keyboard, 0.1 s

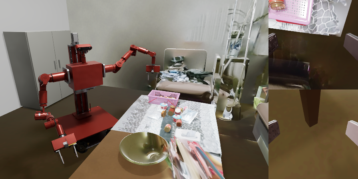R -466 914 1030, 46 67 -58, -79 0 -61, 94. L 221 621 2058, -3 99 -11, -98 -1 19, 94. Base. Head 0 32. Camera 847, 0 34 94, 100 0 0

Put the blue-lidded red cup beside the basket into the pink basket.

B 5 -1 -0.4
